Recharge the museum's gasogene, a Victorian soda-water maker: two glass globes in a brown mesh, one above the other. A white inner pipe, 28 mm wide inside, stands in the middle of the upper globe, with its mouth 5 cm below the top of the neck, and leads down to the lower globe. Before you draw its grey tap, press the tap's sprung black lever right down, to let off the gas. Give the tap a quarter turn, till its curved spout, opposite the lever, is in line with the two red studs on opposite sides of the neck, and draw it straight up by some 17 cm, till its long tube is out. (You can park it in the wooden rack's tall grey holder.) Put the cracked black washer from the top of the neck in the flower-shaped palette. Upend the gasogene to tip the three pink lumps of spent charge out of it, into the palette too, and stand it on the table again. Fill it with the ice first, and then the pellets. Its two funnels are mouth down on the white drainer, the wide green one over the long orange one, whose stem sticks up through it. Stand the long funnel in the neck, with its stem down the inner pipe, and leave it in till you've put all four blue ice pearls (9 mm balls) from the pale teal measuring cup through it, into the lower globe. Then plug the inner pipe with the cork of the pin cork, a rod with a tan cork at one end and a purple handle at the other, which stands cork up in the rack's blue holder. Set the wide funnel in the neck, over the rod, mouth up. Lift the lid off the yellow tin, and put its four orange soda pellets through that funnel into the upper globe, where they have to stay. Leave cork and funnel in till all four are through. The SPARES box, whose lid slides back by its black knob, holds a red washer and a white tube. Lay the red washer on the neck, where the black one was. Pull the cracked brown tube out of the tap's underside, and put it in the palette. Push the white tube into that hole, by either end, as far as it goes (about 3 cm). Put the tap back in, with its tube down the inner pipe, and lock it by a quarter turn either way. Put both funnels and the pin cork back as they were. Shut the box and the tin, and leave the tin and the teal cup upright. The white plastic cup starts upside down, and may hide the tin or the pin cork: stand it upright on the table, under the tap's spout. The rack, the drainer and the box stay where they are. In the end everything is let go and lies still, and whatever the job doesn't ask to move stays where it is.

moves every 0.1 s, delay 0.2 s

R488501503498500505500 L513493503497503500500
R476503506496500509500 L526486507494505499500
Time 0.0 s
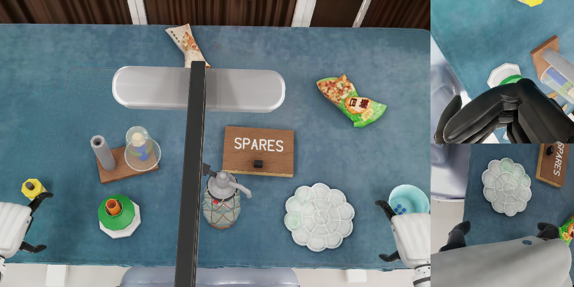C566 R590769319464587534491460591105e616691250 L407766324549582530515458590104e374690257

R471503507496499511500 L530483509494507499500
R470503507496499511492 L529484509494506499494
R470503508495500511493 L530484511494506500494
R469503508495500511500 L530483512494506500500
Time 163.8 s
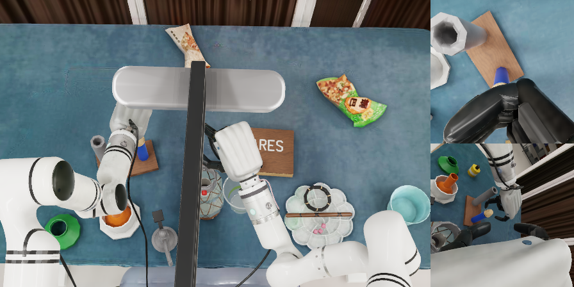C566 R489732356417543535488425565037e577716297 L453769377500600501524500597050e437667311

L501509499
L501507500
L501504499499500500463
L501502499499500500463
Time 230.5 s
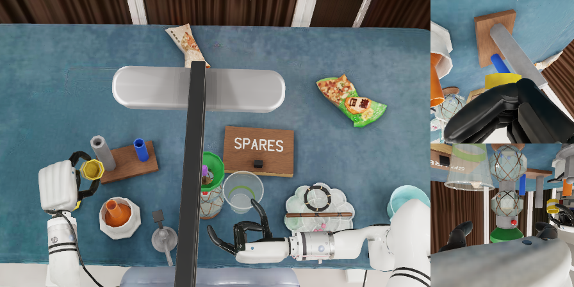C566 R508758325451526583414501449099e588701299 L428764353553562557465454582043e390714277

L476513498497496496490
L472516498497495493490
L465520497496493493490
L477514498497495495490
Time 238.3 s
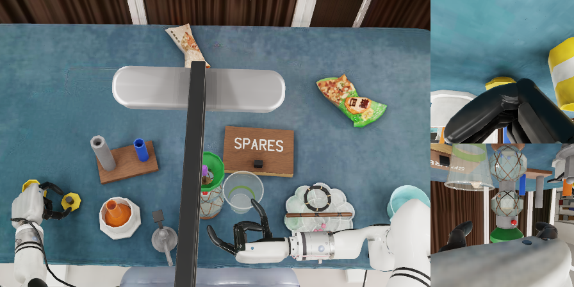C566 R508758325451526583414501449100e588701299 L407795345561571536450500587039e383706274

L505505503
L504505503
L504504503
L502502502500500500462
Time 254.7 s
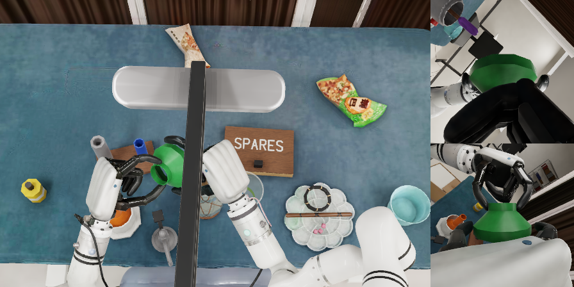C566 R479721338406529517489425565097e575715299 L474717333597504522488424564041e391718275

R509497499
R519494497
R525494497497500501500 L492509501493498504490
R525495497493499502500 L484519501486496507490
R521504500488499504494 L478526502483495509490
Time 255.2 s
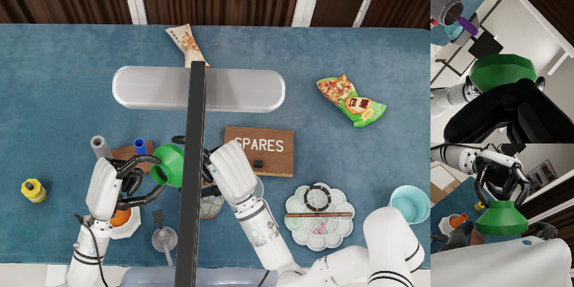C566 R483720337405528517490426566098e578714298 L473718333597505523489425565041e390717274

R516513504484500505494 L478527502484495509490
R512521507482500505480 L478527501484495509490
R512524508481499506482 L477528501483495509490
R513527509482499505477 L476528501484496509490
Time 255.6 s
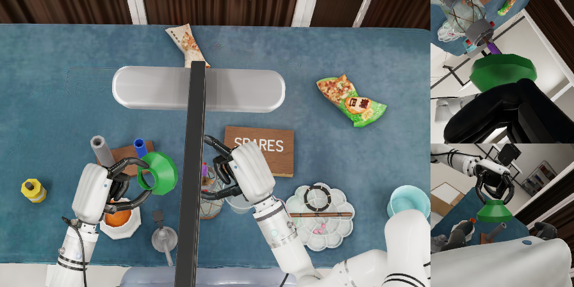C566 R491722338403522511494439579092e586710296 L465728334594522527492440579041e384709270

R514528509483500504484 L476528502484496509490
R509519506490500502494 L484517501490497506490
R510518506489500502483 L484517501490497506490
R513522507485499505483 L480523501487496507490
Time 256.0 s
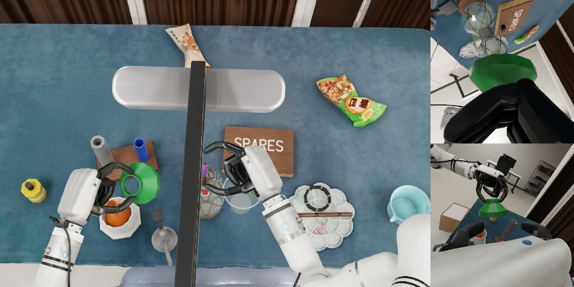C566 R496731341401515505498460591060e590709294 L456738335588539526493457590041e379700268

R511518506489500502494 L484517501490497505490
R509518505489499502495 L485517501490497506490
R509517504486498505494 L483521501488497507490
R509515505490500502500 L486515501491498505490
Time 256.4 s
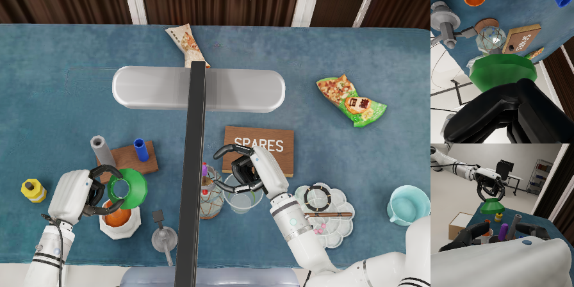C566 R500738343400508502500476597040e593707292 L449746335583550524491470595041e377694269

R502509503491500501500 L490512501492498505490
R497507502490499503500 L490513501491497505490
R496505501491499503500 L491512501491497504490
R497504500493499502500 L493509501493499504490
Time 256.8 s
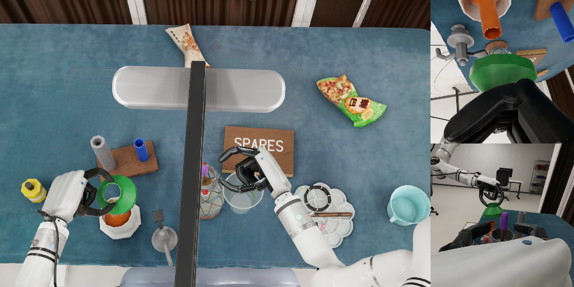C566 R502743344400503500500492600036e594704292 L444753336578560520489483598041e377688271

R498501500497499501500 L496507501495499503490
L497507501495499503490
L499506500495499502490
L500504501496499502490
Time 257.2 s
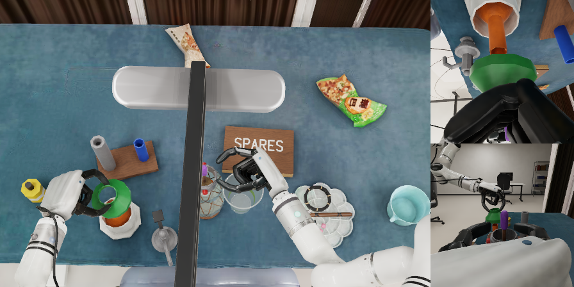C566 R501744344400499499499500600036e594702293 L441758336573566516486492599041e378684274

L500504500496499502490
L499504501496499502490
L498504501496499502490
L500502501
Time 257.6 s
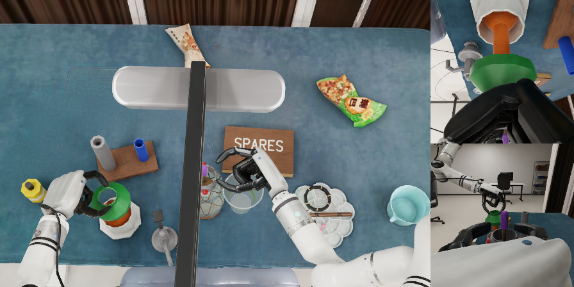C566 R501744344400499499499500600036e594702293 L440760336571569513485497599041e379683277

hold
hold
hold
L501507499
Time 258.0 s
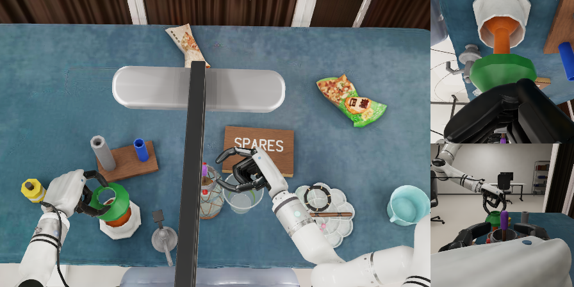C566 R501744344400500499499500600036e594702293 L440761336570571511484500599041e380682278

L500514498501500501490
L500521497
L500520498
L501517499
L501510499
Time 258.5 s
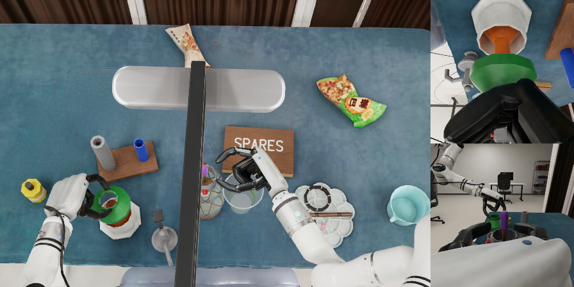C566 R501744344400500499499500600036e594702293 L440766336569571512484499599041e380687278

L501509499
L500509500
L500510499
L500508499
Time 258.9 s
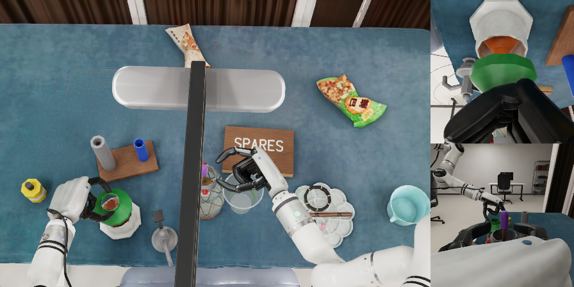C566 R501744344400500499499500600036e594702293 L440771336569571512484499599041e381692278

L500508499
L501508499
L501508498
L501505499
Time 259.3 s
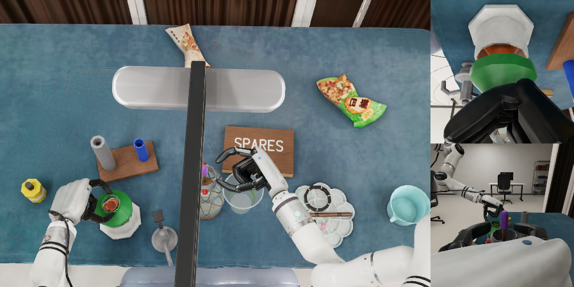C566 R501744344400500499499500600036e594702293 L440774336569571512484499599041e381694278

L500502499
hold
hold
L500503499
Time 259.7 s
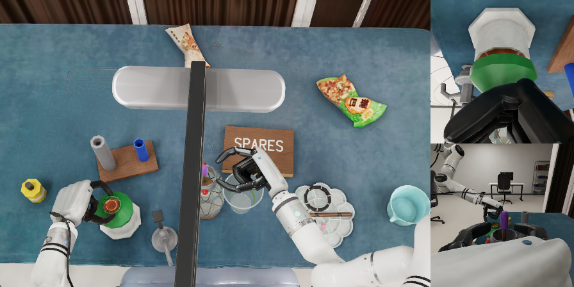C566 R501744344400500499499500600036e594702293 L440775336569571512484499599041e382696278

L500504499
L501506499
L501507499
L501506499
L500506499
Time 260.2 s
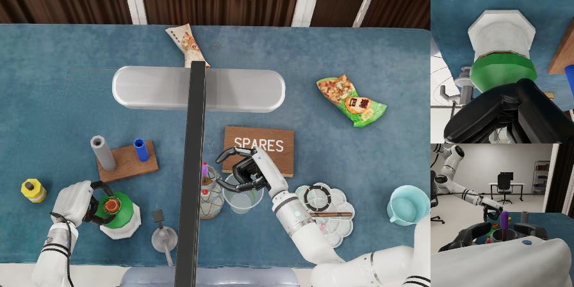C566 R501744344400500499499500600036e594702293 L440777336569571512484499599041e382697278

L500506499
L500505499
L501505499
L500507499
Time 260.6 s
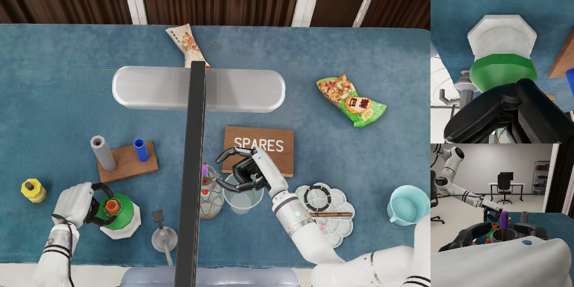C566 R501744344400500499499500600036e594702293 L440779336569571512484499599041e382698278

L500506499
L501505499
L501506500
L500505499
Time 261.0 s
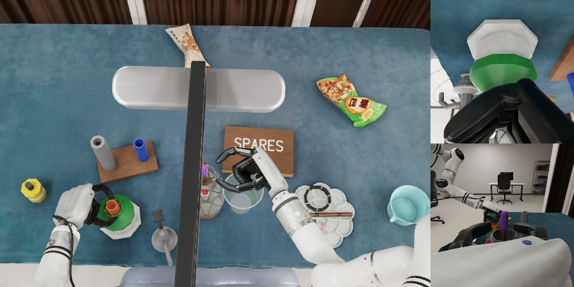C566 R501744344400500499499500600036e594702293 L440781336569571512484499599041e383700277

L500503499
hold
hold
hold
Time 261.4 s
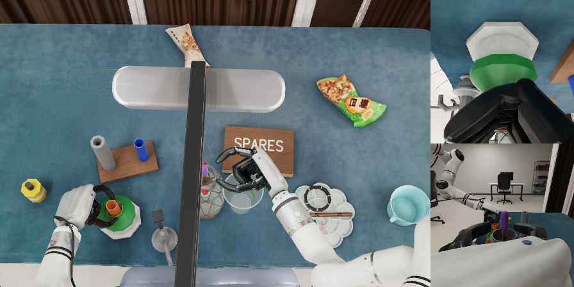C566 R501744344400500499499500600036e594702293 L440782336569571512484499599041e383701277

L500501499499500500521
L500501499499500500521
L500500500500500500512
L500499501500500500505
hold
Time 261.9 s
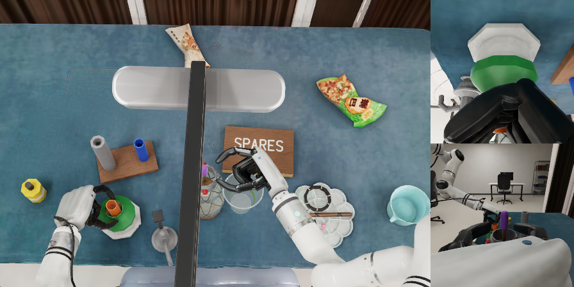C566 R501744344400500499499500600036e594702293 L440783335569571512484500599049e383701277

hold
hold
L493492499
L486485497
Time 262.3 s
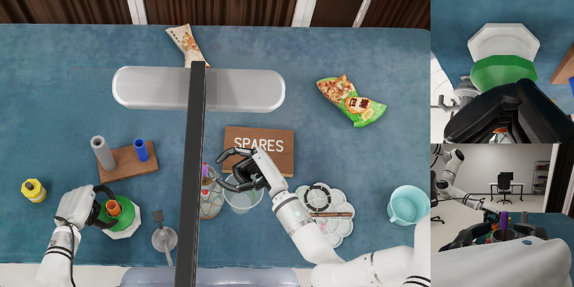C566 R501744344400500499499500600036e594702293 L440783336569571512484500599050e383700277

L481483497
L481484496
L488490497
L494497499
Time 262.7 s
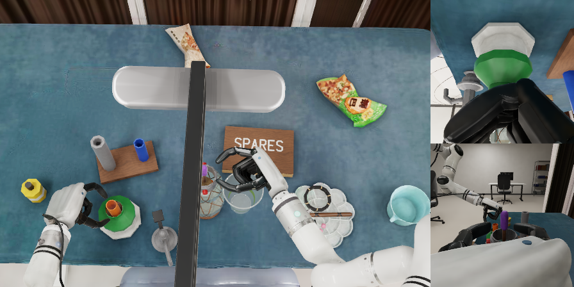C566 R501744344400500499499500600036e594702293 L435777335570571512484500599050e380694276

hold
hold
hold
R493500501
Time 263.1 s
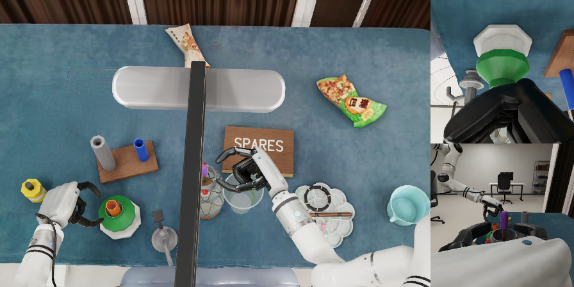C566 R501744344400500499499500600036e594702293 L433775335569571512484499599050e379691275

R488500502500498500500
R486500501
R490501501
R492500499
R494500500
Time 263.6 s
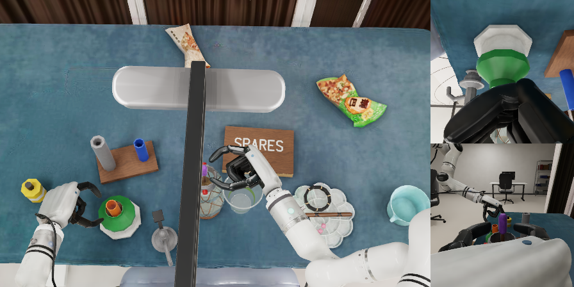C566 R497744345400500497497499600036e592703295 L433775335569571512484500599050e379691275

R493500500
R492500499
R493500500
R494500500
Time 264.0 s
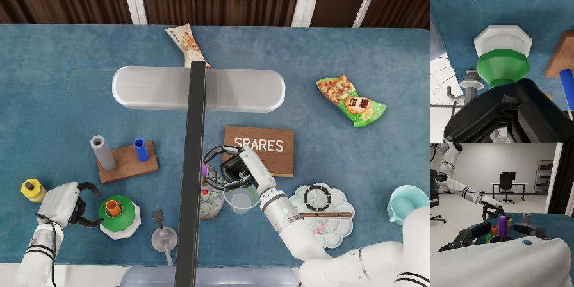C566 R494744345400500496496500600036e590704296 L433775335569571512484500599050e379691275

R497500500499500500467
R499500500499500500467
R500501499499500500493
R500500500500500501493
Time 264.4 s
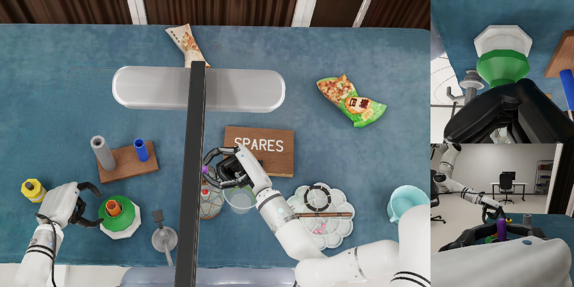C566 R492744345400500496496500600013e589705297 L433775335569571512484500599050e379691275

R500500500500500501493
hold
hold
hold
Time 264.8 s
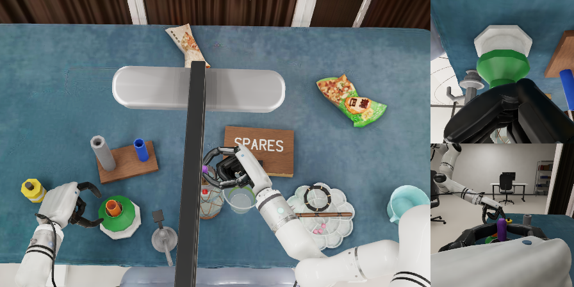C566 R492744345400500496496500600013e589705297 L433775335569571512484500599050e379691275

hold
R500495500 L503494501501501493500
R500489500 L507488503502501485500
R500485500 L507486504502502484500
R500485500 L509485503502503484500
R500476501 L512483503503503484500
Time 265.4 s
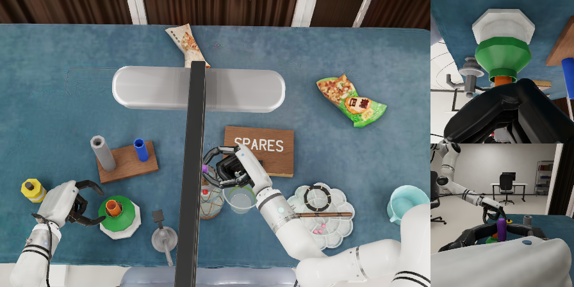C566 R492742345400500496496500600013e589703297 L435772335580559512484501599050e378690272

R500466501 L515482502503502484500
R500460502 L520480501502502484496
R501461501 L523479500502503484500
R502473501500500505493 L525476501503503483500
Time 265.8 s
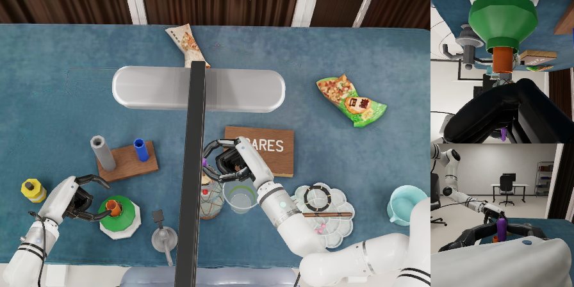C566 R492731345400499496496500600013e591696298 L440764336592537511487502599050e377690269

R502484500500500510493 L526476500503502483500
R501495500499500507493 L517484500502501490500
R502495498500500509493 L518483500502501490500
R504494497500501514493 L523476501502501486500
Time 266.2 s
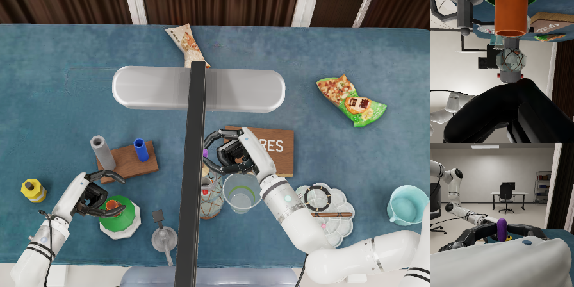C566 R492722345400491496496500600013e593692297 L450756336599515508491502600050e377693269

R504497497500501511493 L520481500502501489500
R504497496500500511493 L520480500502501489500
R506495495500500514493 L524475501502502485500
R504499495499500510493 L520480500502502488500
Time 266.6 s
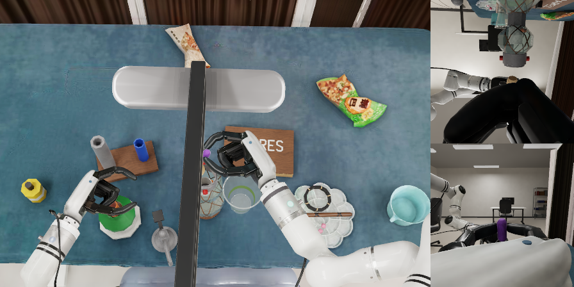C566 R494719344403474497497500600013e595700293 L457749336600499508492503600050e378696270

R505498495500500511493 L519480500502502489500
R507495494500501515493 L523475501502501485500
R505498495500501510493 L518481501502501489500
R504496495500500511493 L517483500502502488500
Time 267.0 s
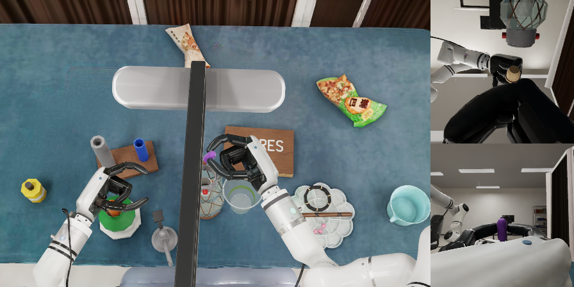C566 R496718342410457498497500600013e595708289 L465740336598481506495502600050e380700271

R506495495499500514493 L517481502502501486500
R504498495500500509493 L516485500502501489500
R504497496500501509493 L513488501502501490500
R505496497500501511493 L512488501502501489500
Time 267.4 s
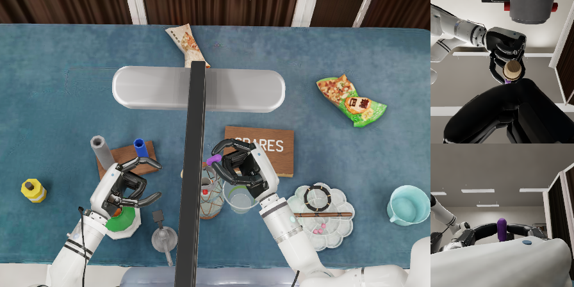C566 R498716340419442498497500600013e594716285 L471733336593464503497502600050e383706272

R504497496500500510493 L512489500502502489500
R503498498500500507493 L509493500501501493500
R503497497500501509493 L505496501
R504496496500501511493 L501497501
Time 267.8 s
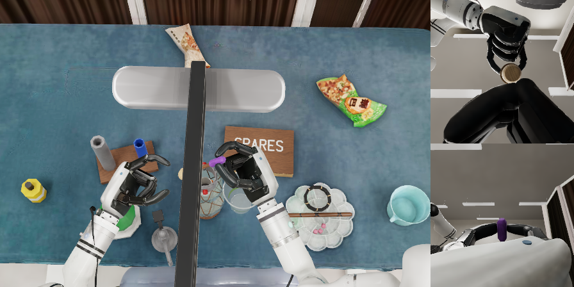C566 R500715339428431499498500600013e591721283 L475730336587452501499501600050e386711273

R504497495499500511493 L500497501
R503498498500500506493 L501498500
R502498498500500506493 L501498500
R504496497500500510493 L500498501
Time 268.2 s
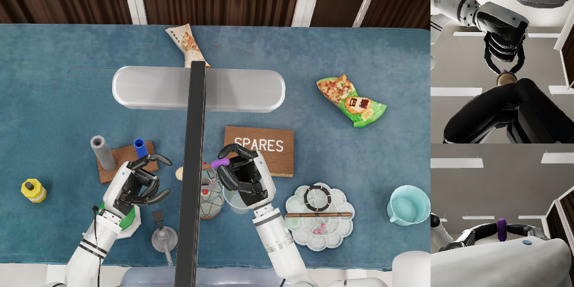C566 R501714337438421499498501600013e588726281 L476730336587451501499501600050e387712274

R503496496500501511493
R502498498500501507493
R501499499500500503493
hold
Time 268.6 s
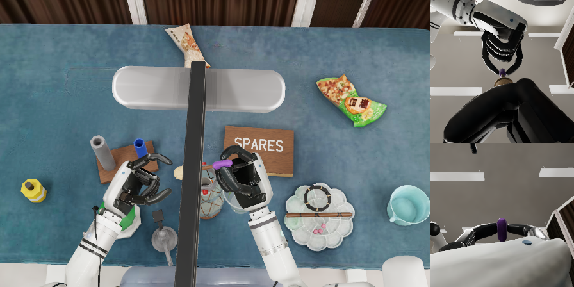C566 R502713336449414500499501600013e585729280 L476729336587450501499500600050e387712274

hold
hold
L506497501501501500500
L511494502501502500500
L512494501
